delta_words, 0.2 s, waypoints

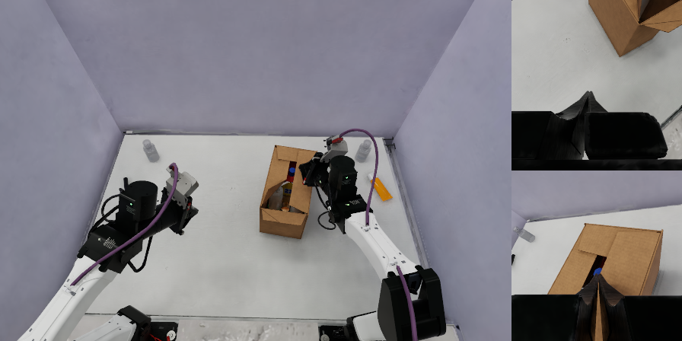R 136 750 528, -35 27 90, 89 40 22, 0. L -167 707 358, 57 50 65, 75 0 -66, 0. Camera 980, -1 83 56, 100 1 0

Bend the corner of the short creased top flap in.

R up 3 near 4 ccw 1 L right 3 down 1 near 1 tipaway 1 cw 1
